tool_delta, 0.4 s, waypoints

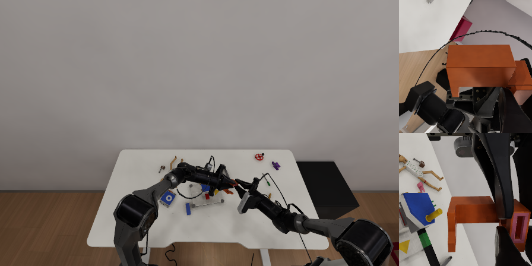R 153 735 359, -61 22 76, 36 -78 52, 19. L 126 719 349, 92 39 -4, 35 -78 52, 13. Camera 1019, -1 75 67, 100 2 0

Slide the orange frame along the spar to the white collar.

R499497501501500500481 L501499500500500500517
